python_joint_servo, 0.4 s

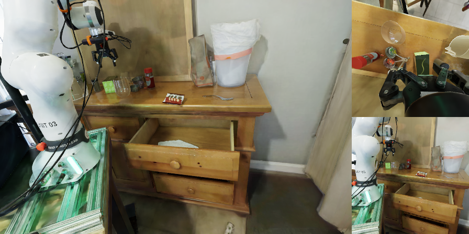R joints 39 21 41 -104 -16 117 19, 157 602 165, -2 -2 -100, -93 38 1, 87. Camera 224 -584 354, 24 85 -47, 94 -32 -11
arm.servo_j([0.678, 0.366, 0.714, -1.811, -0.281, 2.044, 0.327])
arm.gripper.move(0.087)

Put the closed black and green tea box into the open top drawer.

arm.servo_j([0.755, 0.507, 0.696, -1.677, -0.377, 2.023, 0.334])
